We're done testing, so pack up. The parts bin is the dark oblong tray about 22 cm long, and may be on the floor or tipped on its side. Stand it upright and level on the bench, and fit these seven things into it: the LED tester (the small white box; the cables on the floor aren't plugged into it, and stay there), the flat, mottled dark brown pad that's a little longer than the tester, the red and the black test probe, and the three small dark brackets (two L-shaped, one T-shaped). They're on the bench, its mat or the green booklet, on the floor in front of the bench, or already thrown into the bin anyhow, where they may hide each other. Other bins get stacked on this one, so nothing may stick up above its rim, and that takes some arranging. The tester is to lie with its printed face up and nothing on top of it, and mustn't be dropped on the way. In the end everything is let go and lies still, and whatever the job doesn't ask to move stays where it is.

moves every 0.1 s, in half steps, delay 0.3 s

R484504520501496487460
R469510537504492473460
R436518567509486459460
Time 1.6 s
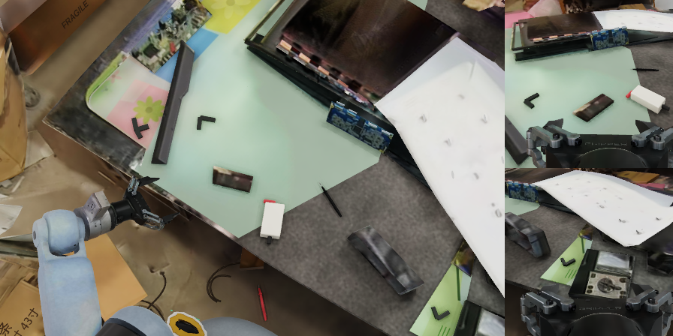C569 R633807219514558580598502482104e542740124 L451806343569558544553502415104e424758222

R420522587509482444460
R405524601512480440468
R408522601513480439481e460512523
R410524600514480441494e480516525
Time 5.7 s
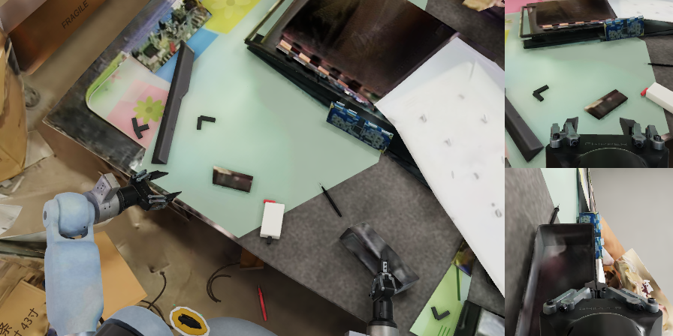C569 R584823311511522597523404519002e553764163 L452812357559568543559499420049e421760235

R473506532457494544499 L527544613474460512500
R476514532458494546499e551508579 L529542617475450513500
R477516534458494546499e562504593 L543534622478440510500
R481528533456494542499 L543540622474424512500e856400697
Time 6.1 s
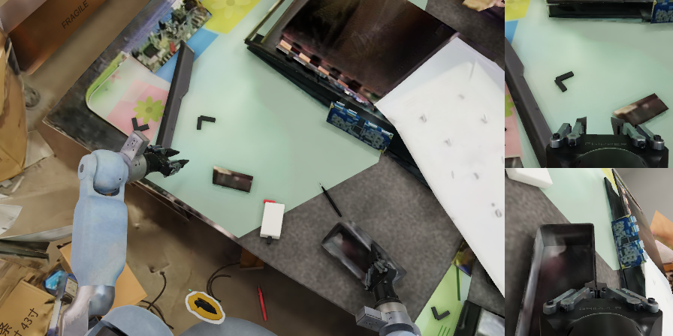C569 R575827314492555583550430551002e559764168 L453824379539583540577495437036e433762258

R478534536455496545499 L561546622468414513500e836300736
R478536533460496542499 L585546593472432504500e739294703
R485534529464496537499e554470615 L621540570480456494500e637318655
R490526518474498526499e548470579 L618516543491484487500e557394578
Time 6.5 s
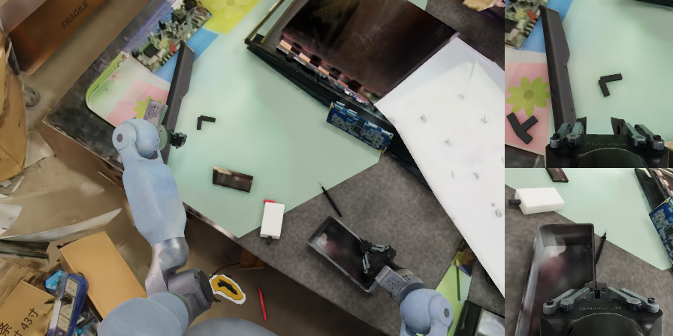C569 R569833320466572560565472571002e568764188 L445831399507591542597504474036e473756283

R499520510483498514499 L544504512497498492500
R499512503492500505499
R496502505 L496500500e502492506
R498496504 Le503492505
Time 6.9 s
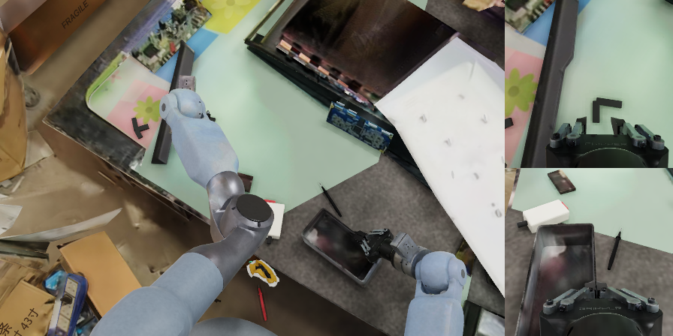C569 R567838323450575545566499575002e575761206 L461836407502594534600500492036e496733305

R498496504
R498496504
R498496504
R498496504
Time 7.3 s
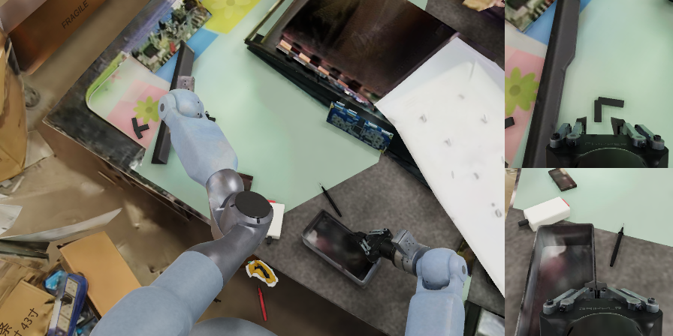C569 R566839323450575544566500575002e576760208 L460836407502594534600500492036e496732306

R498496504
R498498504
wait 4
R502514499498500504499
R502528499492498505499
R503528498493500504499
R503518501e517490508
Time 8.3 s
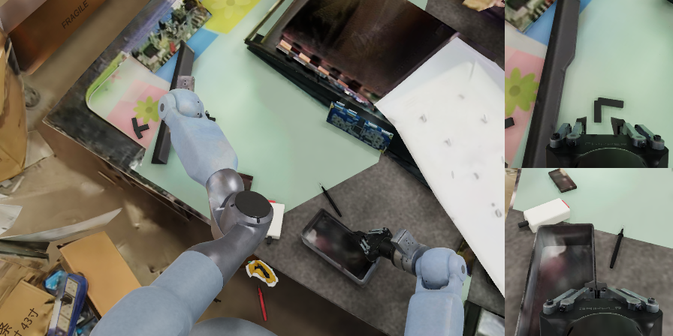C569 R566839324449574544566500575002e576760209 L460836407502594534600500492036e496732306

R501512497500500500515e521492499
R504506495499498498515
R504504495499500498511
R504504495
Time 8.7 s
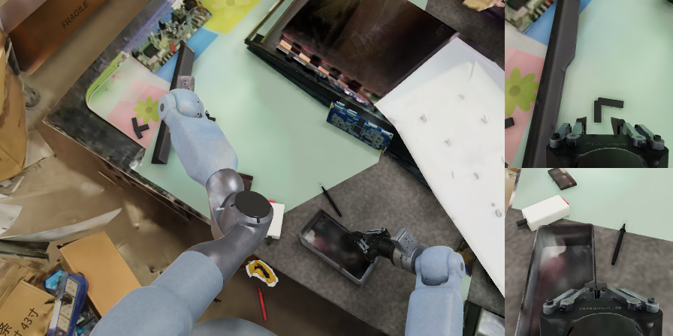C569 R565843324448574542566504575004e578758212 L460836407502594534600500492036e496732306

R504504495
R502506496e512494500
R502506496e512494500
R504504495
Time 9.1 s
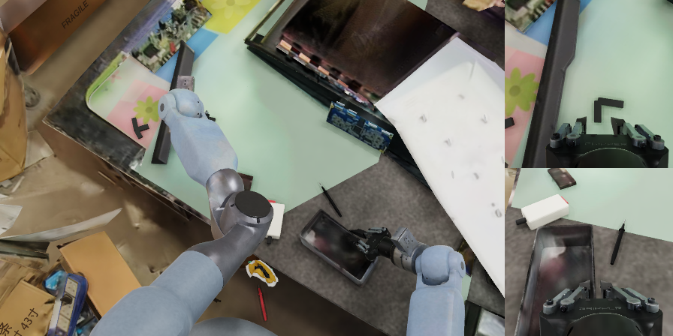C569 R566842325448574542566503575016e579758212 L460836407502594534600500492036e496732306

R503502498
R503502498
hold
hold
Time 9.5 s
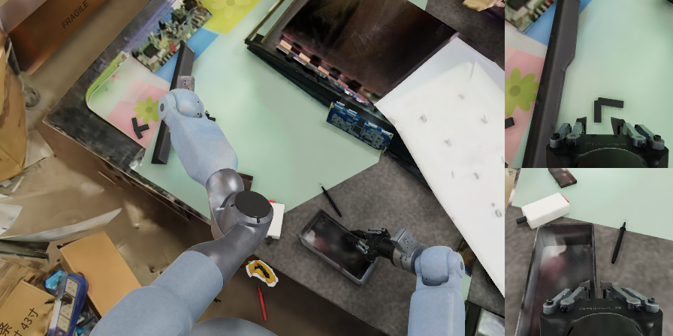C569 R566843324448574542566503575016e580757211 L460836407502594534600500492036e496732306

L499516503
L500532507500498500500
L505546508
L510552508e468488528
L509544506e471482528
L518530510
L514516507501500497463
